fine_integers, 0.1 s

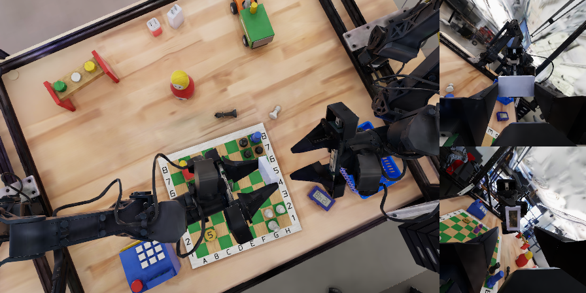R -148 -123 197, 19 98 3, 69 -16 71, 61. L -144 -59 197, -2 -100 6, -73 6 68, 58. Camera -115 16 704, 10 -5 -99, -42 -91 0
-14785,-12265,19696,-9105,-17068,-19142,6061,-14412,-5878,19715,14067,-6341,6373,5780

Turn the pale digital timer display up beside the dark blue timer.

-14795,-12245,19683,-9118,-17070,-19151,6004,-14065,-6041,19934,13727,-5547,6250,4562
